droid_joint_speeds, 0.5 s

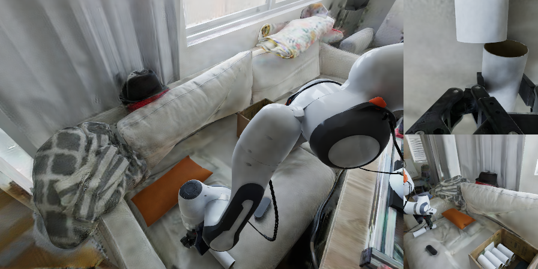R joints 29 94 7 -66 -6 159 44, 488 373 212, -6 8 -99, 19 98 7, 44. Camera 275 543 1071, 47 -54 -70, -79 -61 -6

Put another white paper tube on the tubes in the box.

[-0.07, -0.59, -0.05, -0.77, 0.02, 0.17, 0.06, 0.96]
